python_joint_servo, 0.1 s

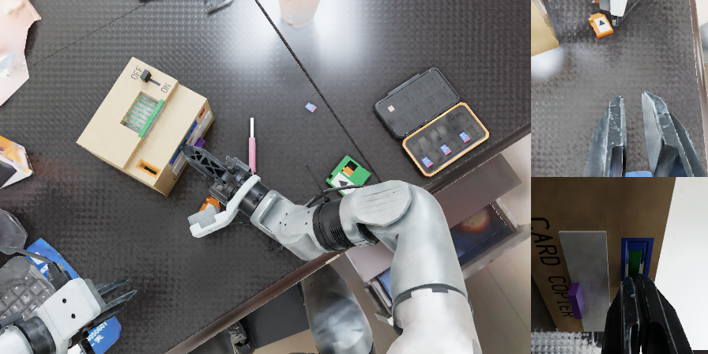R joints -57 -27 102 12 -1 34 -54, 345 3 75, 84 54 2, -2 -1 100, 0. L joints -37 103 -74 -22 -51 -16 -34, 189 142 91, 19 -74 -64, -97 -26 1, 11. Camera 142 -47 720, 19 -6 -98, -35 -94 -1
right.servo_j([-0.987, -0.473, 1.784, 0.209, -0.013, 0.594, -0.941])
right.gripper.move(0.000)
left.servo_j([-0.638, 1.797, -1.288, -0.378, -0.898, -0.281, -0.594])
left.gripper.move(0.011)

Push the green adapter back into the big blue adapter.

right.servo_j([-0.990, -0.474, 1.785, 0.206, -0.013, 0.596, -0.940])
left.gripper.move(0.010)
